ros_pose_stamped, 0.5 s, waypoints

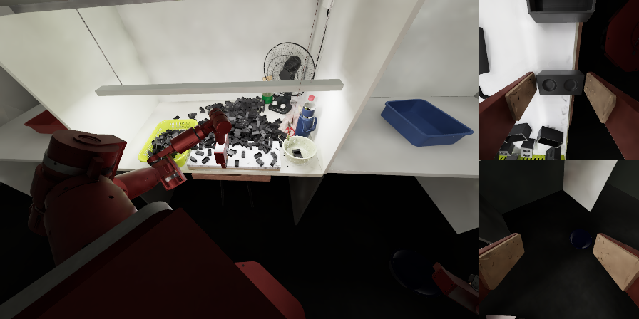R 592 -396 -26, 76 2 -65, 2 -100 0, 74. L 446 510 16, -1 1 -100, -80 -60 0, 53. Base. Head 42 50. Camera 110 51 663, 46 47 -75, 66 -75 -6
right_pose: {position: {x: 0.5917, y: -0.3964, z: -0.0258}, orientation: {x: -0.909, y: -0.012, z: -0.416, w: 0.004}}
right_gripper: {position: 0.0740}
left_pose: {position: {x: 0.4459, y: 0.5096, z: 0.0162}, orientation: {x: -0.895, y: 0.445, z: 0.007, w: 0.002}}
left_gripper: {position: 0.0534}
base: {forward: 0.0000, left: 0.0000, turn_left: 0.000}
head: {pan: 0.732, tilt: 0.872}

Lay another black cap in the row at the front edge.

right_pose: {position: {x: 0.5918, y: -0.3962, z: -0.0257}, orientation: {x: -0.909, y: -0.012, z: -0.416, w: 0.004}}
left_pose: {position: {x: 0.4732, y: 0.5186, z: 0.0445}, orientation: {x: -0.970, y: 0.245, z: -0.014, w: 0.004}}
left_gripper: {position: 0.0512}
base: {forward: -0.0001, left: 0.0000, turn_left: 0.000}
